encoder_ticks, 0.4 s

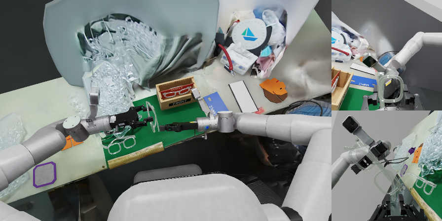R joints 64 49 -114 -93 116 1 53, 319 0 155, 3 100 6, 45 3 -89, 15. L joints -88 60 127 -100 -102 -21 -54, 355 48 236, 6 -100 5, -91 -3 41, 46. Camera 119 20 844, 37 -5 -93, -15 -99 0
2778,2602,751,993,3372,2065,2654,15,1049,2728,3488,909,892,1805,1434,46

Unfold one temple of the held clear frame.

2779,2584,756,990,3379,2060,2634,16,1049,2728,3488,909,892,1805,1434,0
